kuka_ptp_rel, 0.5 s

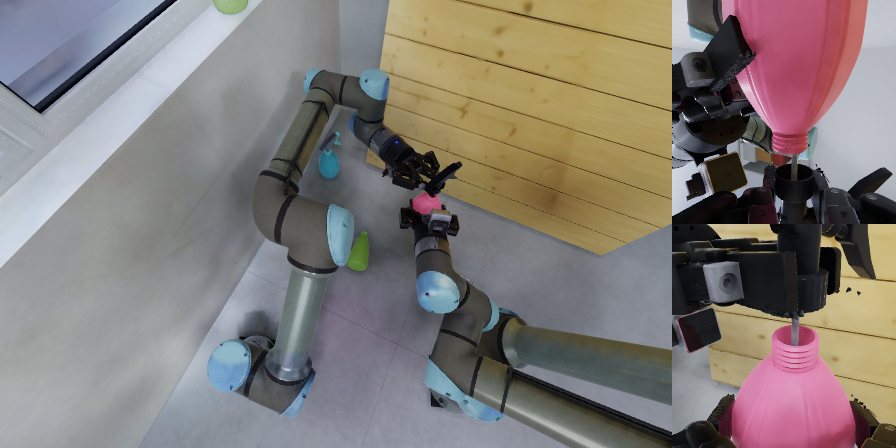R joints -22 -59 -148 -32 31 -124, 443 -173 287, 90 -8 -44, -9 -100 0, 81. L joints -105 -141 -37 -193 36 -170, 443 -171 384, -76 -64 11, 65 -76 1, 28. Camera 59 15 965, 41 7 -91, 9 -99 -4

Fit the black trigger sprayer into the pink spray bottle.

R: PTP_REL {A1 -3.22, A2 -0.33, A3 -2.69, A4 15.62, A5 6.53, A6 -14.89}
R: GRIP(41.8)
L: PTP_REL {A1 -0.03, A2 1.46, A3 -4.67, A4 4.63, A5 -0.09, A6 -0.56}
L: GRIP(0.0)
